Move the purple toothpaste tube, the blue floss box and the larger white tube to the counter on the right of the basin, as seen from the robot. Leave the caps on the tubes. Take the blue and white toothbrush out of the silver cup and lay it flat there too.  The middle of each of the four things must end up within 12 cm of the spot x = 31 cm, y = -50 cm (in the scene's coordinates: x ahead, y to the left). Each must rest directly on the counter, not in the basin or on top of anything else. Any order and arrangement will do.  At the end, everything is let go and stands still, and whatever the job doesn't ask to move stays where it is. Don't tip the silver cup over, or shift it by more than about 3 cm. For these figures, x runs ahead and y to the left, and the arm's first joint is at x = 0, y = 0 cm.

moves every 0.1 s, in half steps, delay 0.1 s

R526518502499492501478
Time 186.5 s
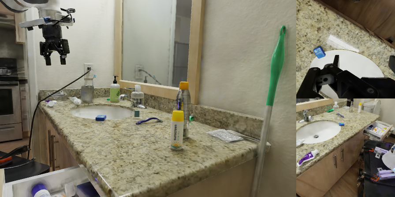C508 R403498464506600501410505543088e326409372

R548534504499486501478
R572550507500480503481
R565542506499482501490
R572544507497480503500
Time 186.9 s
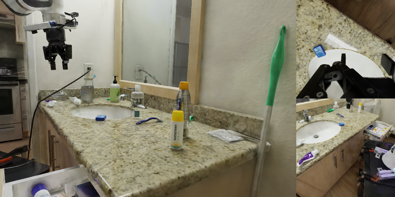C508 R407503464504600502408503538066e328408374

R580542511496478502500
R590546515497476500500
R571536514497480500500
R573538515499480501500
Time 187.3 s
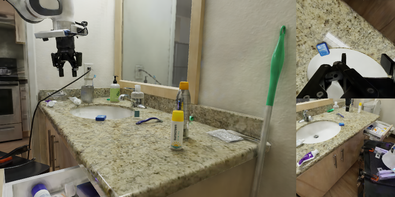C508 R417510464503600502405502530066e334406382

R577540517499478501500
R586546519500476503500
R570536518500482503500
R573540518499480504500
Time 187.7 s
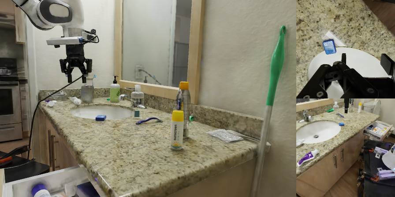C508 R427517464502600501402502519066e342405391

R577542522499478504500
R583546522500478503500
R573538518499482501500
R566536517499486501500
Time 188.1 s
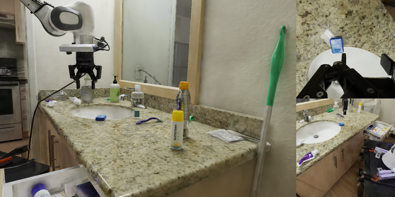C508 R435522465500600500401500511066e348405400

R559530519500488500500
R554524518503490500500
R549520515503492500500
R543516512503492500500
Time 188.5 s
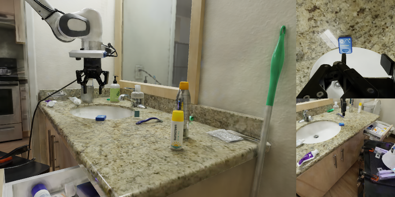C508 R443528466499600499400499506066e353407408

R539512511501494499500
R537510510
R533508509501494499500
R533508509
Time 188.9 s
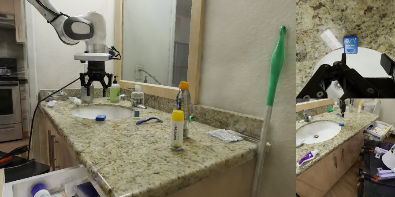C508 R445530466499600499400499504066e356408412

R531508507
R530506506
R524504506
R520500505
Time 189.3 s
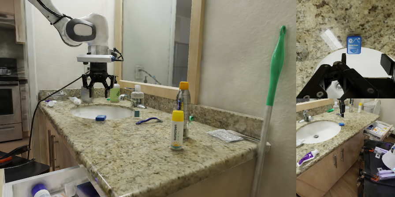C508 R448531467499600498400499502066e357409414

R517498505
R516496504
R516496504
R516496504
R514496505
R514496505
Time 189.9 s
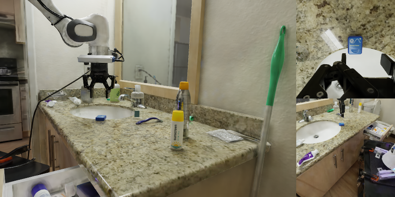C508 R448531467499600498400499502066e357409415

R513498504
R511498502
R509500502
R507500501
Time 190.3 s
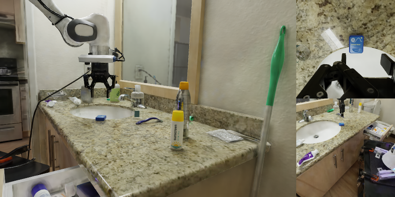C508 R449531467499600499400499502066e358409415

R507500501
R506498503
R506498503
R506498503
R504498501
R504500501
R504500501
R504500501
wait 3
R503530500
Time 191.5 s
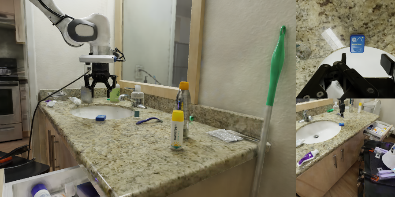C508 R450531467499600499400499502066e358410416

R501560499
R499568499
R497578497
R494572500
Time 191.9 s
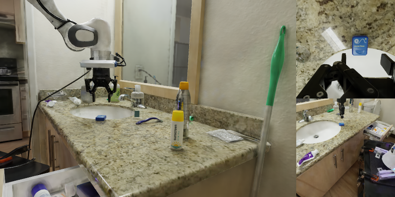C508 R451539467500600500400500502066e360411420

R493562502
R492552500
R490540502
R490532502
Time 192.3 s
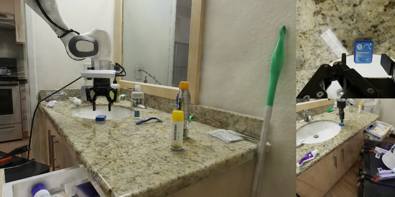C508 R451548467500600499400500502066e363414425

R490524502
R490522502
R490520502
R487518502
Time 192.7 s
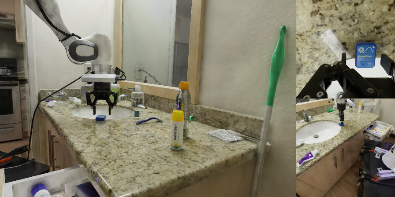C508 R451551467500600499400500502066e365415426

R487516502
R487516502
R489512503
R489508503
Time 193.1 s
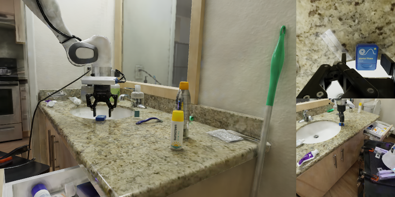C508 R451553467500600499400500502066e366416428

R489504503
R489502503
R489500503
R489500500
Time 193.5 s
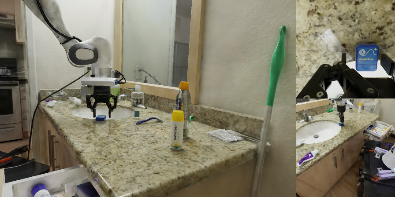C508 R451554467500600499400500502066e366416428

R490500499
R493498499
R494496500
R494494500
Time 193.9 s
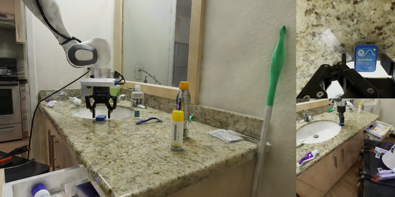C508 R450555467500600499400500501066e366416428

R494494500
R494494500
R494494500
R494494500
R494494500
R496494499
R496494499
R497494500
R497496500
R497496500
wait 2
R499496499501500501460
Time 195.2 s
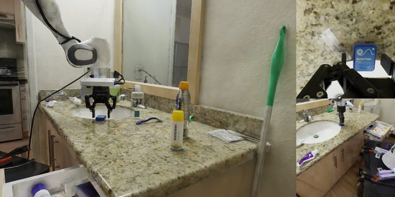C508 R450554467500600499400500501066e366416427

R499496499501500501460
R499498499501500501460
R499498499500500500460
R497498500499500501460
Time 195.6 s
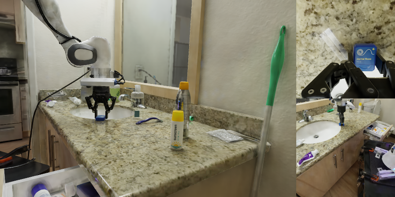C508 R450554467499600500400499502042e366416427

R497498500499500501461
R497498500499500501461
R499498499499500501461
hold
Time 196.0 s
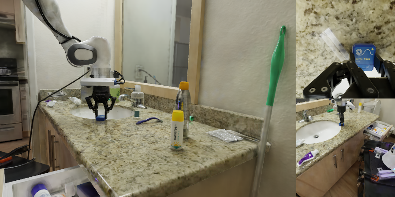C508 R450554467499600500400499502039e366416427

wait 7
R501452490
R504406481
R509398454500506500490
R511408432501514499490
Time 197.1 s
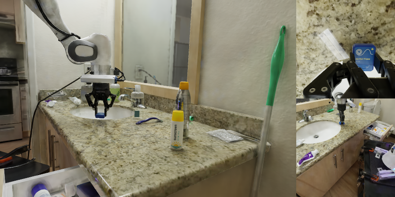C508 R450549466498600499400498501039e364414424

R511434415501520499490
R504466428499518499490
R501486425499518499490
R502498421499520499490
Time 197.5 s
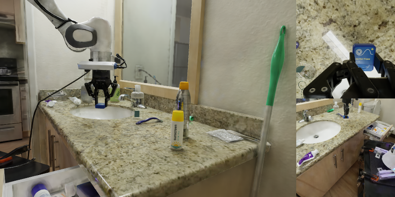C508 R453537454499600501400499509039e360410414

R506500411499522499490
R507500425499520499490
R510500422499520499490
R511500420500520497490
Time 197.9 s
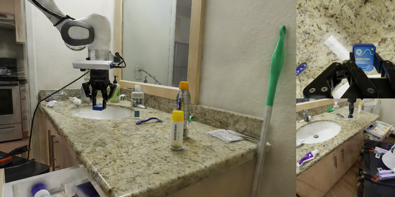C508 R454537442498600501402498518039e359408410

R513502412500522497490
R510502427498520496490
R511508426498520496490
R513514424498520496490
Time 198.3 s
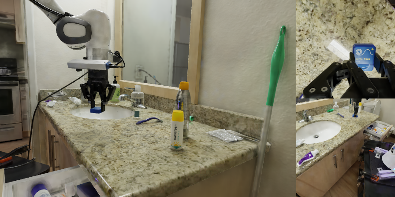C508 R455537431497600501403497526039e359408407

R518522416498522496490
R518520430498518496490
R516538447500514494490
R517550467498508493490
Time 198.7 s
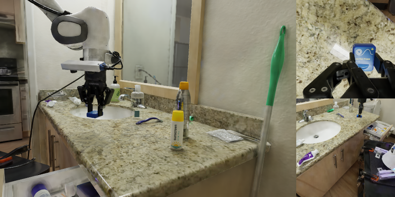C508 R456539420496600501406496535039e360408405

R517560475498506493490
R519562477497504494490
R520558478
R522550479
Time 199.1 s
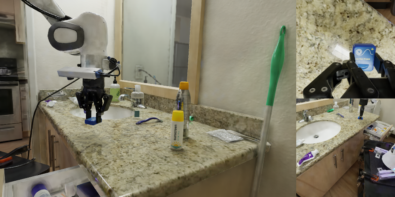C508 R456545417497600501408497538039e362409406

R521542484
R521536489
R520534494
R520534496
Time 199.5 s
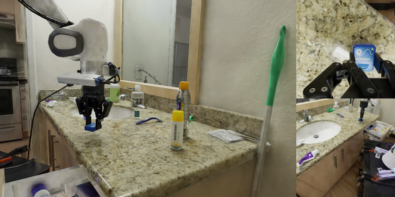C508 R456549415497600501408497539039e365410409

R520534496
R518528495
R518522495
R518518495
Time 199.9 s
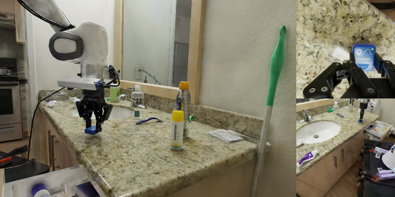C508 R456552415497600501408497538039e367411410

R518514495
R518514495
R518514495
R520514496
R518514498
R518514498
R518514495
R518514495
R518514495
R518514495
R518514495
R514514497
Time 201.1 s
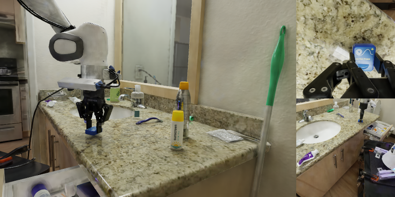C508 R457552415498600501408498538039e367411411

R510512498
R506506500
R507500501
R507498501
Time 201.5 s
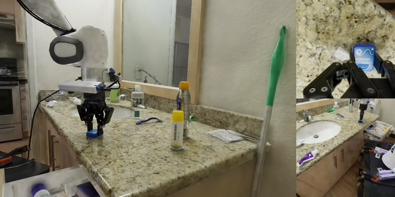C508 R458554414499600500408499538039e368412412

R507498501
R507498501
R507498501
R506498500
R504498501
R504498501
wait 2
R503498500500500500520
R503498500500500500520
R501498501500500500520
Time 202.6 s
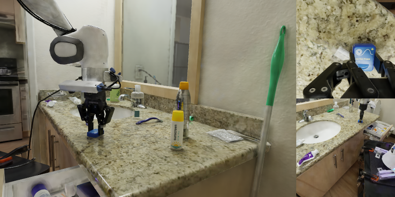C508 R458554414499600500408499538042e368412412

R500498500500500500513
R500452500500500500505
R499404501
R481366518501494501500
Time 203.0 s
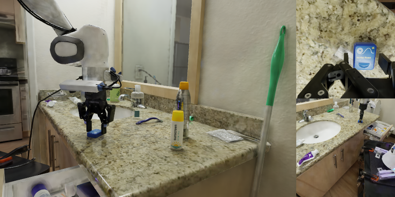C508 R460551414500600499407501537059e366411410

R458342537503488503500
R432368559504484504500
R416404570504484504500
R407440572502484504500
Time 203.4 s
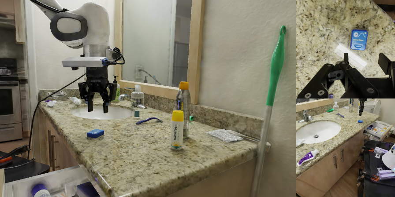C508 R458532421501600500404501529059e357407401

R419470553499490504500
R419488553499490504500
R420496554497490503500
R413498561497488503500
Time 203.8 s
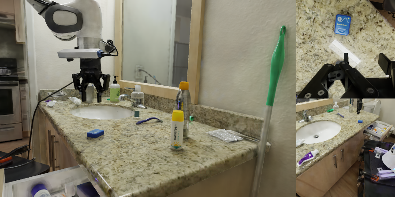C508 R449529430500600501402500522059e350405396

R427496550497490503500
R426496551499490501500
R424496553499488501500
R417496560499486501500
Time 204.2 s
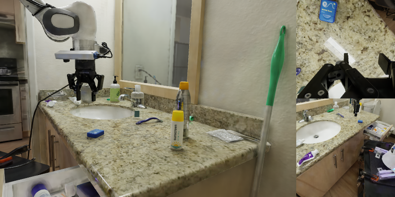C508 R441530440499600500401499515059e347405395

R431496548500490500500
R430496550499490499500
R428498551499490499500
R423500560499488499500
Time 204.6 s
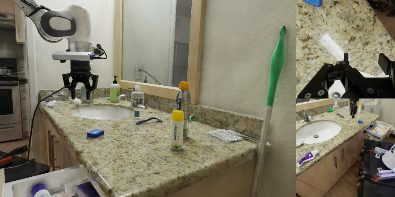C508 R434530448498600500400498509059e346405394

R435500549499490499500
R434500551499490499500
R434500554500488497500
R427500561500486497500
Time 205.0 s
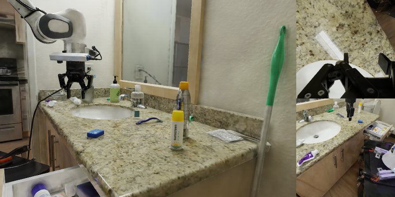C508 R426531457498600500400498501059e344405395

R438500549501490499500
R437500551501490499500
R434500554501490499500
R428500564503490500500
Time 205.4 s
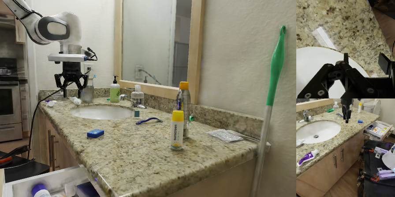C508 R418531466499600499400499493059e344404396

R436500552501492501500
R437502553501492501500
R437506556500490500500
R432508565500490500500
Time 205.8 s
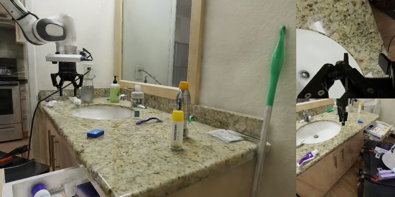C508 R410531475499600500401499485059e343404397

R443508553500492500500
R444510557500492500500
R446508562499492499500
R441508570497490500500
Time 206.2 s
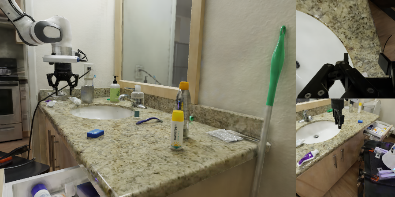C508 R400532484499600501403499477059e343404400

R451508559497492500500
R449508561497492500500
R449510564497490500500
R442508572499490499500
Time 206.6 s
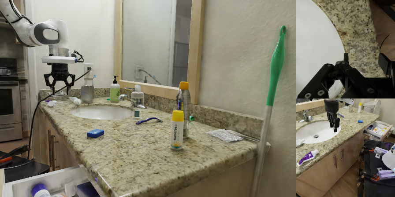C508 R393532492499600500404499471059e343405404

R451508559499492499500
R450508560499492499500
R449508564497490500500
R443508573497490500500
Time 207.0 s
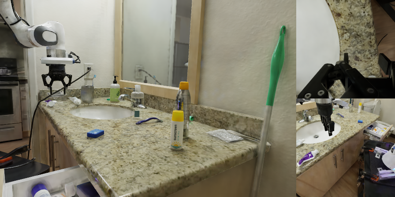C508 R386533502499600500407499464059e343405409

R453506560497492500500
R450508560497492500500
R447508563497490500500
R441508570497488500500
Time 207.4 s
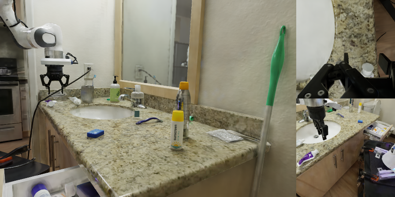C508 R377534512499600501410499457059e343407416

R450506557497492500500
R450506560497490500500
R449506561496490499500
R445506566496490499500
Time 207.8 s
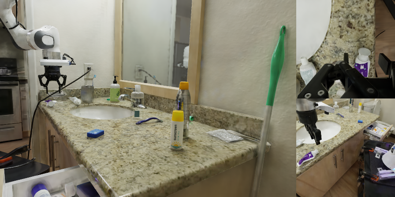C508 R370535521499600501413500451059e342408421

R451504556496492499500
R457506547494494500500
R463504540494496500500
R467502532493498499500
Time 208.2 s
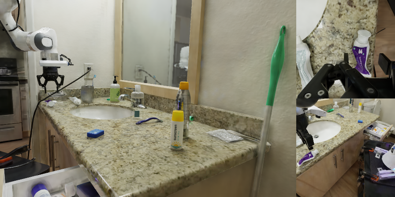C508 R363536530499600502416500446059e342410427

R471500528493500499500
R474500522493502499500
R478498518493502499500
R481498512493502499500
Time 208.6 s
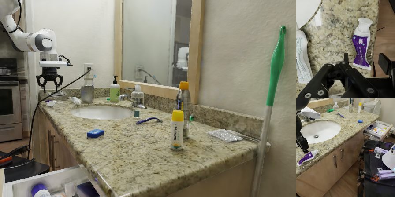C508 R359536535499600502418500443059e342412431

R482498511493502499500
R483498509493502499500
R482498508494502497500
R485498505494504497500
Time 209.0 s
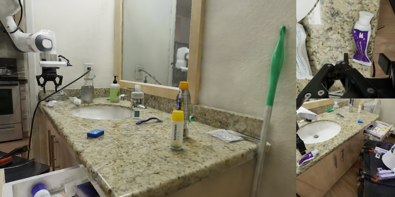C508 R357537538498600502418500442059e341413433

R489498500494504497500
R493496496494504497500
R495496493494504497500
R497496492494504497500
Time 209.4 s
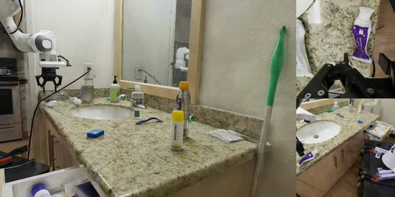C508 R356537539498600502419500442059e341413434

R497496492494504497500
R497496492494504497500
R497496492494504497500
R497496492494504497500
R498496493494504497500
R501496496
R506498497
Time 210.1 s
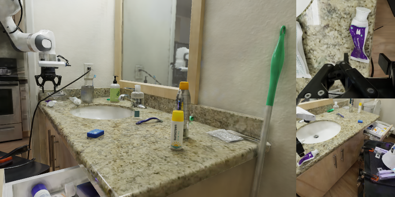C508 R355536538498600500418498443059e341413434

R508500497
R508500497
R508500497
R507500498
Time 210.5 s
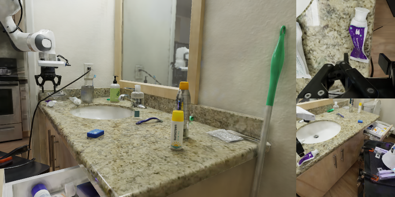C508 R355536538498600499417498444059e341413434

R506500500
R506500500
hold
hold
